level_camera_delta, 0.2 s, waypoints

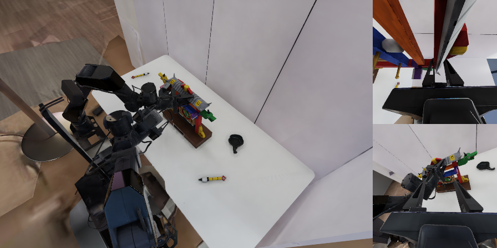R -95 564 431, 52 24 82, 64 52 -57, 69. L 19 634 569, 98 0 18, 0 -100 1, 24. Camera 900, 0 82 57, 100 0 0

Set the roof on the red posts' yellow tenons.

R500500500500500500501 L502506502501500500476
